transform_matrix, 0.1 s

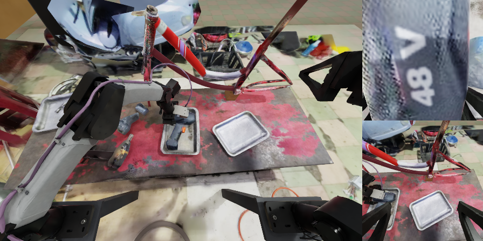R 276 -292 488, 81 0 -59, 0 -100 1, 90. L 417 30 48, -1 -23 -97, -99 13 -2, 85. Camera 103 -2 641, 44 -1 -90, -2 -100 1
right matrix: 0.588 0.001 0.809 0.276 0.009 -1.000 -0.005 -0.292 0.809 0.010 -0.588 0.488; gripper: 0.090
left matrix: -0.131 -0.991 -0.011 0.417 -0.965 0.130 -0.229 0.030 0.228 -0.019 -0.973 0.048; gripper: 0.085

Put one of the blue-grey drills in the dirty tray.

left matrix: -0.146 -0.989 0.023 0.433 -0.936 0.131 -0.326 0.007 0.320 -0.069 -0.945 0.067; gripper: 0.044
